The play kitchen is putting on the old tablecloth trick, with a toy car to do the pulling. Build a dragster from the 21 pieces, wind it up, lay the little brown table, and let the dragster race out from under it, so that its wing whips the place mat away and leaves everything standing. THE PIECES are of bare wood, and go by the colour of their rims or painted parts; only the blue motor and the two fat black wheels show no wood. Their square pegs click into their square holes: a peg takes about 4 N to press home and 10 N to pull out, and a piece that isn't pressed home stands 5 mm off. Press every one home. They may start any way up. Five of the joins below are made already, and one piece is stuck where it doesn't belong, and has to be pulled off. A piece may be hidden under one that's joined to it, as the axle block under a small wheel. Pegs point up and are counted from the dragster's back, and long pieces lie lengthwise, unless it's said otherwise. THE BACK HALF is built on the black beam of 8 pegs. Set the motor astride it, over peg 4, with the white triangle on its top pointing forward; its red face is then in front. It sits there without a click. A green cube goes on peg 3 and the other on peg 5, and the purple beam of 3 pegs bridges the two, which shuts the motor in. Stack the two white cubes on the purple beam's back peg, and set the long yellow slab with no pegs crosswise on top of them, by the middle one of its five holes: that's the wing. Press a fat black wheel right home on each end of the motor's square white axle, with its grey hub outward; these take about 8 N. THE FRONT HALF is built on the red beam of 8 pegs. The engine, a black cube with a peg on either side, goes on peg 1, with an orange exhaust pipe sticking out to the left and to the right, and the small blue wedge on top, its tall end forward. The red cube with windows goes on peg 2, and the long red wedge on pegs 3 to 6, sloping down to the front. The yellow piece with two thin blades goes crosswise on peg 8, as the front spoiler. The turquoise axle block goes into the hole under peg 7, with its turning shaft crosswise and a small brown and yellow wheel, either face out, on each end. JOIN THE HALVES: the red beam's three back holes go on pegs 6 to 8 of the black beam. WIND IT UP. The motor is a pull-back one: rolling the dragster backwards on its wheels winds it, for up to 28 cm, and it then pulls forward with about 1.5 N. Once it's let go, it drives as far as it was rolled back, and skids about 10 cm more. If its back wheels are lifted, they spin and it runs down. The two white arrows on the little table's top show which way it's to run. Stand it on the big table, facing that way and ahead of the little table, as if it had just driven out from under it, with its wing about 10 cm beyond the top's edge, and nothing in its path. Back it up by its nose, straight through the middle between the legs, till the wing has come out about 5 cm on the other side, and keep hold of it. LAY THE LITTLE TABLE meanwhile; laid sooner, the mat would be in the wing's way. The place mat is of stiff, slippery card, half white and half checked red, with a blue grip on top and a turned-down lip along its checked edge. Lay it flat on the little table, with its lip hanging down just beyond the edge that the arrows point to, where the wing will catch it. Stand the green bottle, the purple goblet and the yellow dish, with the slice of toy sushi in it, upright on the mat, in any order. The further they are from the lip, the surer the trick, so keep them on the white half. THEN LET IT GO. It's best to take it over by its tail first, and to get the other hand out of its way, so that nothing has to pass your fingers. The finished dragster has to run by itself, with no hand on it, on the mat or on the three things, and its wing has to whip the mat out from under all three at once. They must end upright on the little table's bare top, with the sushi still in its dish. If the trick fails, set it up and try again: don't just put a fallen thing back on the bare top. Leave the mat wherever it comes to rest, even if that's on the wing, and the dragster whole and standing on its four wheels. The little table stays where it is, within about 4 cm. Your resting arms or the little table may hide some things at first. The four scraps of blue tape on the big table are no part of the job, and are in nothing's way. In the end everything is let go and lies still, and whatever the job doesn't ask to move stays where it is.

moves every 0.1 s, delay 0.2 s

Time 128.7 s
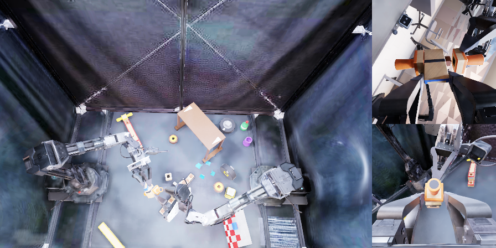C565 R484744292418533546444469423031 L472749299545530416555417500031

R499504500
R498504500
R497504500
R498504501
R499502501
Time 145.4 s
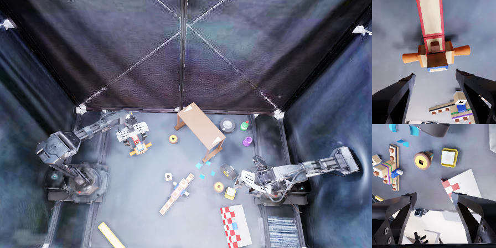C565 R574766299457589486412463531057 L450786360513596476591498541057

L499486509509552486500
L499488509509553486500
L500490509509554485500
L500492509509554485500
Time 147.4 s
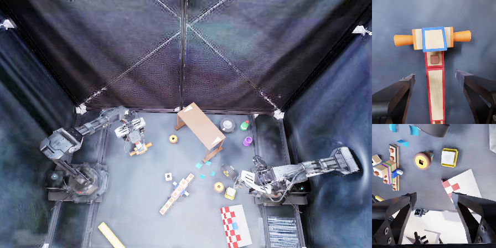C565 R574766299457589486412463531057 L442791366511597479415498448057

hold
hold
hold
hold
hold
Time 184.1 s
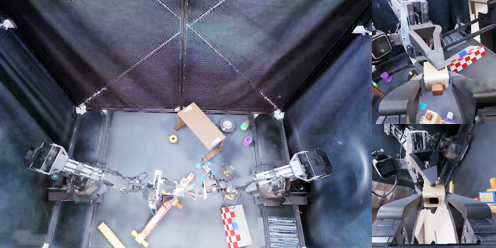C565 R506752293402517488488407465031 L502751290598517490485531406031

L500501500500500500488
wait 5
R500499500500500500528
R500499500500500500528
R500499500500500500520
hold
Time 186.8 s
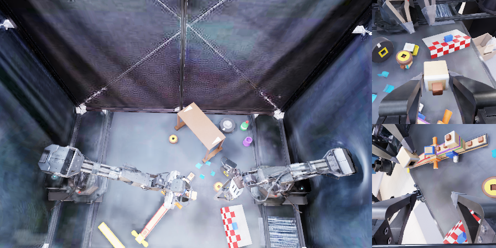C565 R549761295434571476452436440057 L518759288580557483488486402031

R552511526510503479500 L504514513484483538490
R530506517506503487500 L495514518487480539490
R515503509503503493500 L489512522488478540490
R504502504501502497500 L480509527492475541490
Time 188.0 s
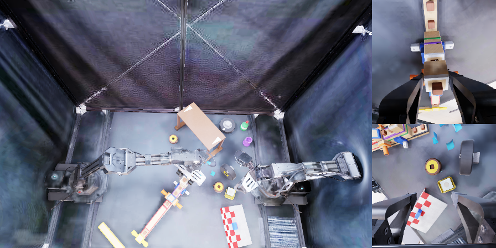C565 R572765306460591491434465434057 L512779309484596479580500440031

L499493498
L499493498
L499493498
L499494498
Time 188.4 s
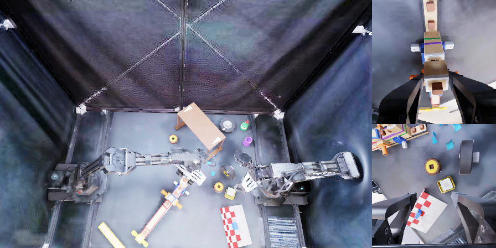C565 R572765306461592491434465434057 L512779309484596479580500440031

L500494498
L500495499
L500495499
L501495499
L501495498
L501496499
L501496500
L501497500
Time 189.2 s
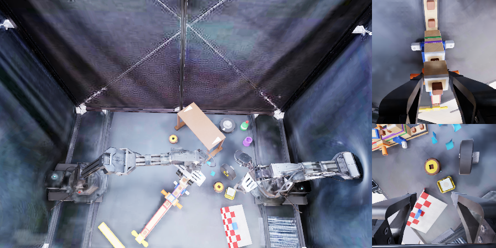C565 R572765306461592491433465434057 L512779308484596479579500439031

hold
hold
hold
hold
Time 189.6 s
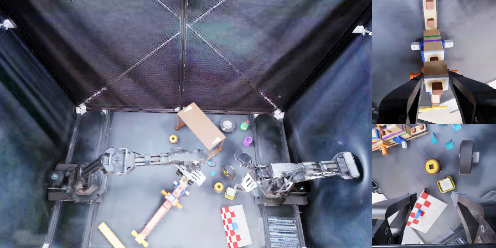C565 R572765306461592491433465434057 L512778308485597479579500439031

L501502501500499501490
L501503502
L501504502
L500506502
L500506502
L500506502
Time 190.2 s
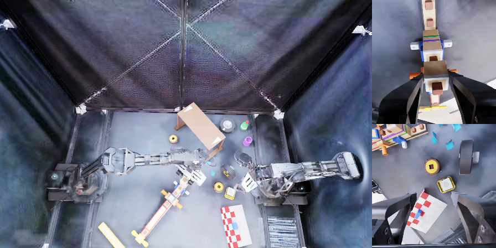C565 R572765306461592491433465434057 L512777308485597479580499439031

L500506502
L500506502
L499507501
L500506501
L500505500
L499504500
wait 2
L499502501
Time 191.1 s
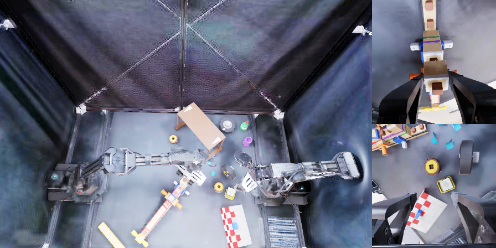C565 R572765306461592491433465434057 L512778308485597479580500440031

L499503502
L499504501
L499504501
L499505501
L499505501
L499504501
L500500500
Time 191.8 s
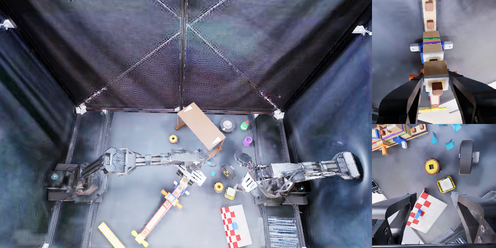C565 R572765306461592491433465434057 L512779308485597479580500440031

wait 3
L500502501
L500502501
L500502502
L499502502
L499502503
L498502503
L498502502
L498501502
L499501500
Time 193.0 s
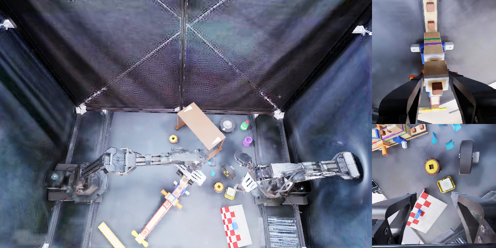C565 R572765306461592491433465434057 L512780309484597479580500440031

L499501499
L500501499
L500501498
L500501498
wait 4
L500501499
L500503500
L500506501
L499508501
L499508501
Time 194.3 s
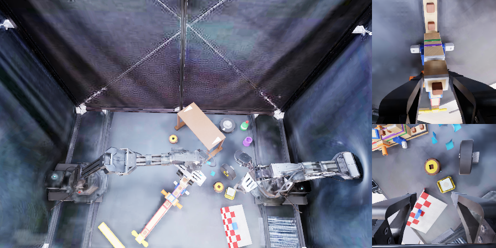C565 R572765306461592491433465434057 L512781309484596479580500440031

L499509501500500501490
L500500500500500500490
L500500500
hold
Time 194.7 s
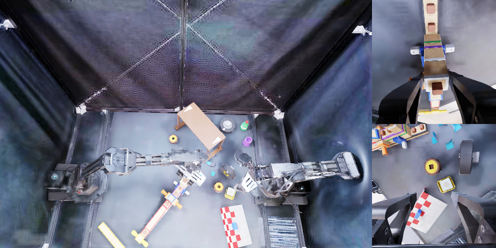C565 R572765306461592491433465434057 L512782309484596479580500440031

hold
L500501500500500500528
L500501500500500500528
L500501500500500500520
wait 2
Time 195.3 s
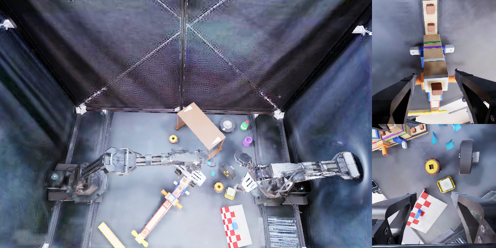C565 R572765306461592491433465434057 L513782309485597479580499440055

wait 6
L500499501
L500497501
L502488503
L504480504
L505473503
L503471502500501499500
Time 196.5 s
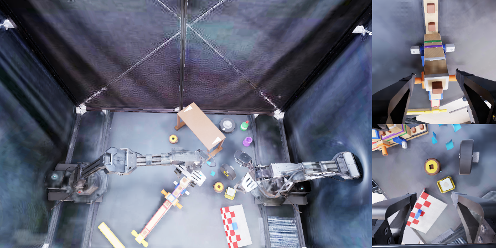C565 R572765306461592491433465434057 L512781309484596479580500440057

L496477488501505498500
L488482474501508498500
L476485456501514496500
L467484443501519495500
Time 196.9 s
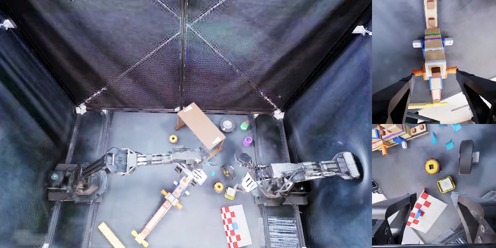C565 R572765306461592491433465434057 L511775308482596480578501437057

L458488438501522494500
L452491439501524494500
L448495444501525493500
L444497447501526493500
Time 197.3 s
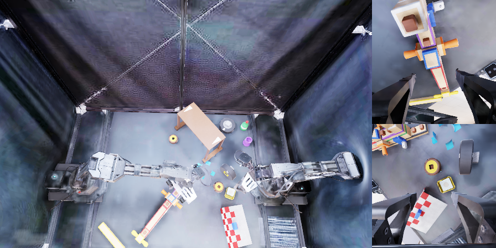C565 R572765306461592491433465434057 L500773290481597484562499422057

L441502451501527493500
L438505454501529494500
L437510459501530494500
L436514462501532494500
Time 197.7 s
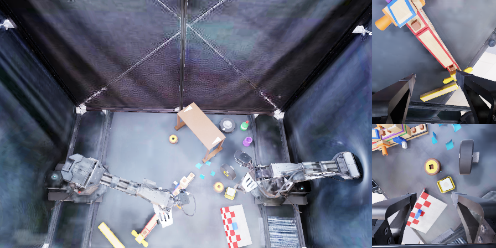C565 R572765306461592491433465434057 L479774271484598491534497406057

L436519465500534493500
L436524467500535493500
L437529472499536493500
L438533475499537494500
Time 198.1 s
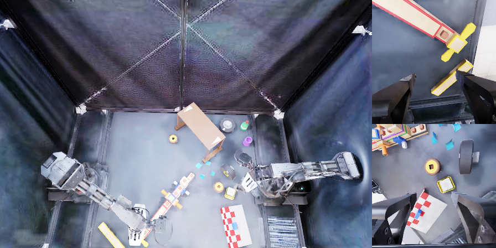C565 R572765306461592491433465434057 L456780257488599497494497400057

L441536480499536494500
L444538483500535494500
L459532490500526496500
L472525495500518497500
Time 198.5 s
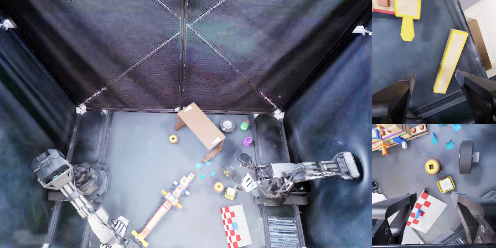C565 R572765306461592491433465434057 L433791248495600500451498413057

L487515499500508499500
L495508500500504499500
L498504500
L498503500
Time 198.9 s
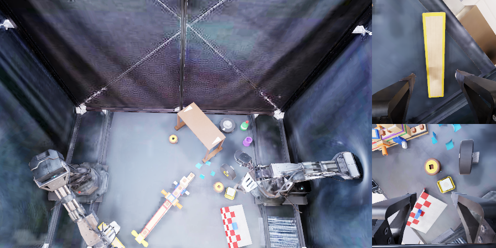C565 R572765306461592491433465434057 L423799246499600500435499424057

L498502500
L499502500
L499502500
L499502500
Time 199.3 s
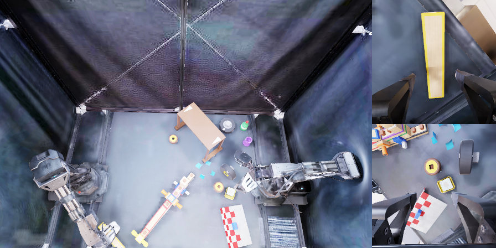C565 R572765306461592491433465434057 L423799246499600500434499425057

L499502500
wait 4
L501503500
L500506501
L501513500
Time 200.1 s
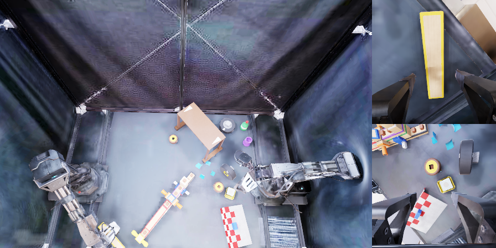C565 R572765306461592491433465434057 L423800246499600500434499425057

L501518500500499500500
L502517500
L501515500
L501509500
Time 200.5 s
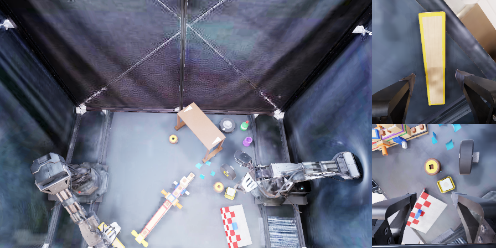C565 R572765306461592491433465434057 L423804246499600501434500425057

L501504500
hold
hold
hold
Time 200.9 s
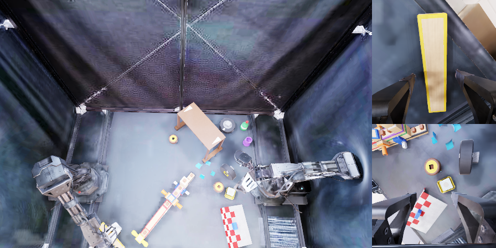C565 R572765306461592491433465434057 L423807246499600501434500425057

hold
L501500501500499500461
L501500501499499500461
L501500501499499500474
L501500500500500500488
L501500501500500500488
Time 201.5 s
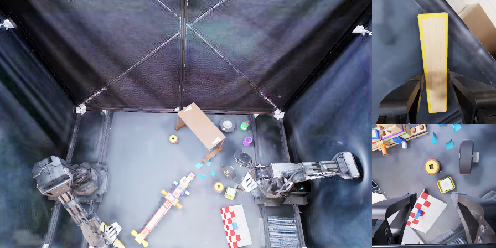C565 R572765306461592491433465434057 L423807246499600500434500425031

L501500500500499500488
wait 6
L501495500
L501490500
L506479501
L512467500
L530457506
L544453512
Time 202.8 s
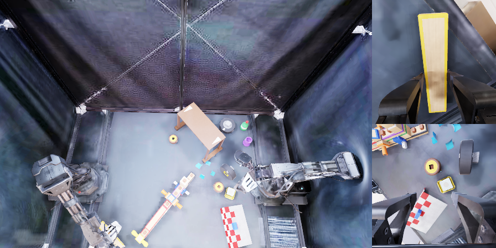C565 R572765306461592491433465434057 L424804247497600502435500424031

L557452521498499499490
L562452525
L565455529498498499490
L565458531498498498490
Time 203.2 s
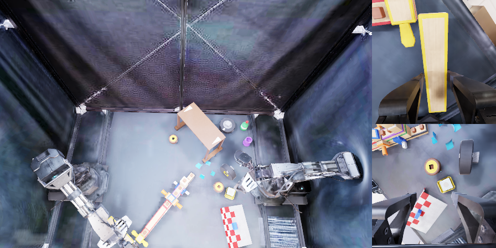C565 R572765306461592491433465434057 L439791253497600502435500424031

L565465534
L566469536
L566474539499499499490
L566477542
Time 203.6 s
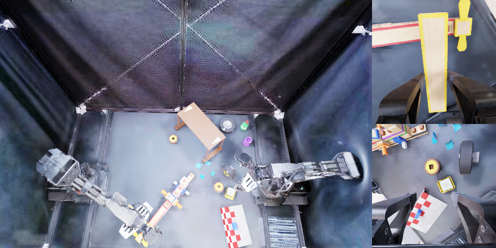C565 R572765306461592491433465434057 L464777267497600501437499423031

L565479546
L563481548499499498490
L560484552
L557485555
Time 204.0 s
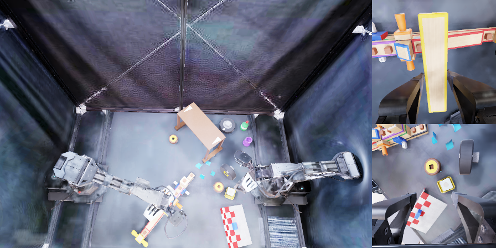C565 R572765306461592491433465434057 L487772284496600501438499421031

L549489552500500497490
L541491548
L526496529
L514499514
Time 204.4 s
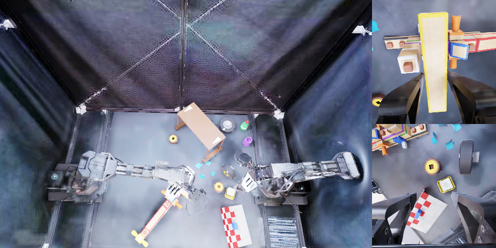C565 R572765306461592491433465434057 L503771302496600501440499420031

L507497502
L504496498
L503496496
L502496497
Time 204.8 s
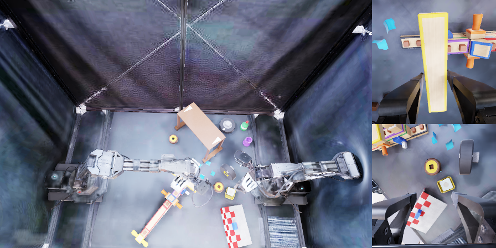C565 R572765306461592491433465434057 L507772308497600501440499420031

L502496496
L502496497
L502496497
L501496498
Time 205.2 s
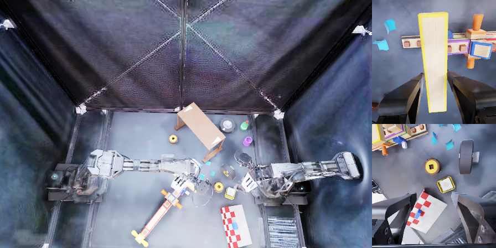C565 R572765306461592491433465434057 L508772308498600501440499420031

L501496498
L501496498
L500497498
L500497499
L500498499
L500498499
L500498499
L500498499
hold
L500498500
L500498500
L500498500
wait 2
L500499499
L500499498500499500490
L500500499
L500501499
L500503499
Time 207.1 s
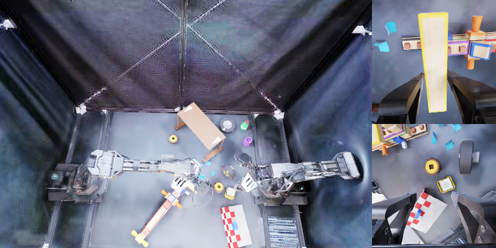C565 R572765306461592491433465434057 L508772307498600501439500421031

L500504500
L499504500
L498504500
L498504500
L498503500
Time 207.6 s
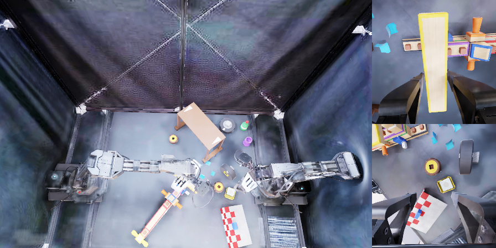C565 R572765306461592491433465434057 L509772307499600501439500421031

L498503500
L498503500
L498503500
L499502500
L499502500
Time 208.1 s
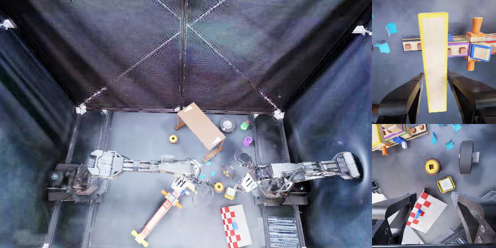C565 R572765306461592491433465434057 L508772307499600501439500420031

hold
hold
hold
hold
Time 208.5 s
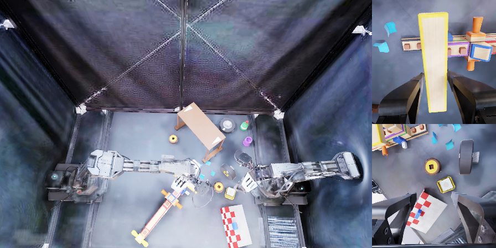C565 R572765306461592491433465434057 L508772307499600501440500420031

L499502500
L499504501499501500490
L499503501
hold
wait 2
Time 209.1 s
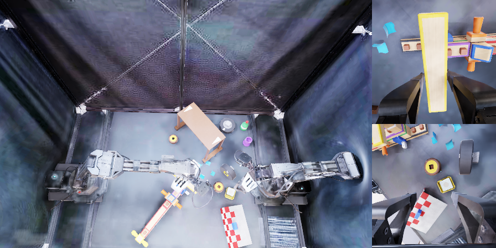C565 R572765306461592491433465434057 L508773307499600501440500420031

hold
hold
hold
hold
L500503500
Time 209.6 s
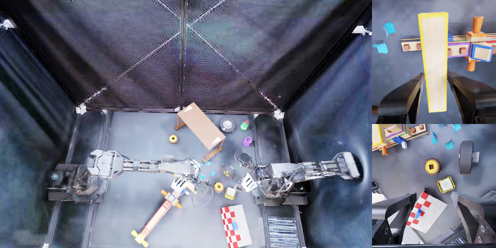C565 R572765306461592491433465434057 L508773307499600500439499421031

L500506500
L499509500500499501490
L499510500
L498511501500500503490
L498512501500500503490
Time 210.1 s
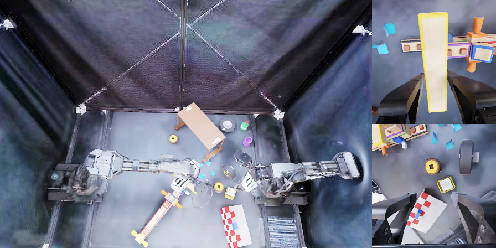C565 R572765306461592491433465434057 L508774307500600500439500421031

L497515500500500504490
L497518501500500505490
L497518501500500505490
L497521500500500505490
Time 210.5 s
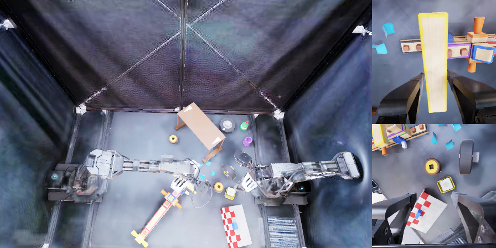C565 R572765306461592491433465434057 L508775307499600500439499421031

L497523500500500506490
L496526500500500506490
L496526500500500506490
L500500500500500500490
hold
L500503500
L500505500
R497503499496506498500 L500504500500500501528
R493506499493511496500 L500504500500500501528
R486514499486526491500 L500504500500500501520
R479519501480539487500 L500504501
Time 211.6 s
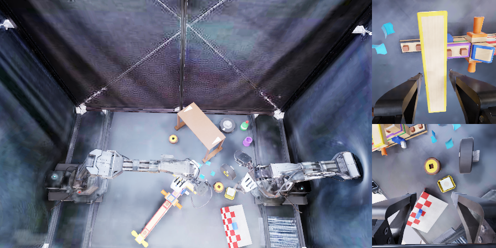C565 R571766305462592490431465437057 L508775307499600500439499421046

R475524502478547485500 L500504501
R473526504477550484500 L500504501
R474528506478550484500 L500500501
R475529509479550483500 L500496501
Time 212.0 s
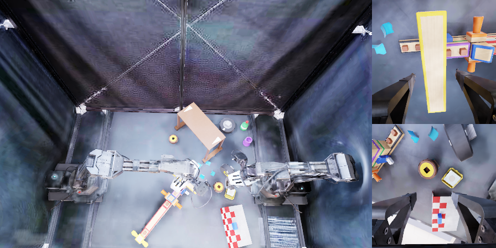C565 R565774305472595485406470486057 L507775307498600499439499421057

R480527508484542486500 L495481503
R483524507488534489500 L491468505502500499500
R489515503493520495500 L478451512504501499500
R494507502496510498500 L466438519505502498500
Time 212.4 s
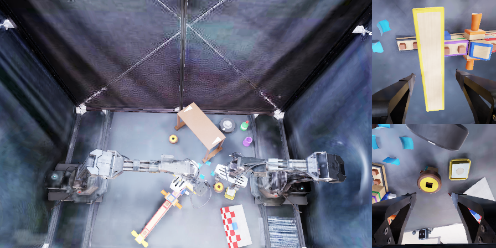C565 R558785307481596477411493545057 L506774307495600500439497421057

R497501500498504500500 L455435528507503498500
R499499500 L448441536508502500500
R499497501 L445449543510502503500
R499497501 L444455547512502505500
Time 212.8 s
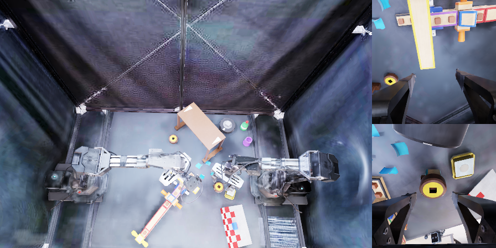C565 R556789307483595475417499555057 L494757313495600506436502423057

R499497501 L448471554514502507500
R499497501 L452483560516503508500
R499497501 L465507565516506511500
R499497500 L476524566516508512500
